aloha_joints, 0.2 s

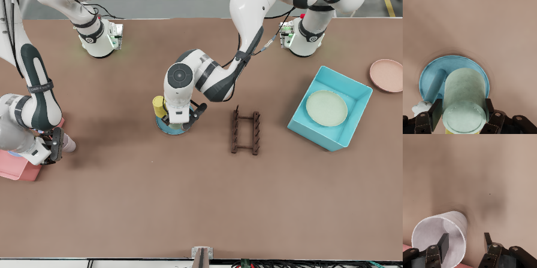R joints 9 28 -16 -110 8 131 -101, 589 -595 70, -13 -3 -99, 99 1 -13, 52. L joints -62 50 16 -65 -26 116 -91, 459 -104 137, -10 -16 -98, 78 -62 2, 60. Camera 866 22 1032, -34 -2 -94, -1 100 -2
[-1.082, 0.874, 0.282, -1.138, -0.451, 2.018, -1.591, 0.69, 0.160, 0.495, -0.286, -1.928, 0.139, 2.284, -1.768, 0.60]

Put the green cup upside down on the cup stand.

[-1.082, 0.880, 0.273, -1.164, -0.463, 2.067, -1.569, 0.86, 0.145, 0.502, -0.272, -1.935, 0.170, 2.295, -1.786, 0.14]
